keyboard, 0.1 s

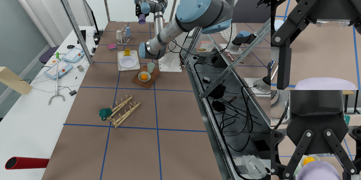R 70 460 1335, -4 48 -88, -100 0 4, 82. L 68 487 1299, -1 85 52, 100 0 1, 71. Camera 914, -1 82 57, 100 1 0

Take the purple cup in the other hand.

R> r3 w4 L> x41
